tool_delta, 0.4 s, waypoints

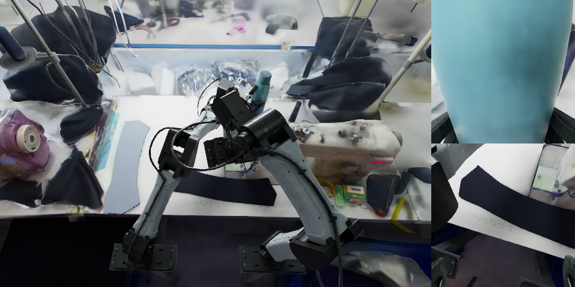R 30 602 338, -23 92 31, 95 15 27, 88. L 174 807 720, 86 26 45, 48 -8 -87, 62. Camera 915, 0 85 53, 100 0 0

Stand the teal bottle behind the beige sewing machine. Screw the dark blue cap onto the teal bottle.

R500500500500500500501 L499507505494512508460
